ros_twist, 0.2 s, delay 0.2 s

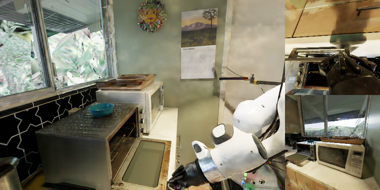R 317 308 37, 77 0 -64, 0 100 0, 0. Camera 220 762 499, 36 -91 -23, -93 -36 -4

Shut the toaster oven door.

twist: {linear: {x: 0.000, y: 0.000, z: 0.000}, angular: {x: 0.00, y: 0.00, z: 0.00}}
gripper: {position: 0.000}
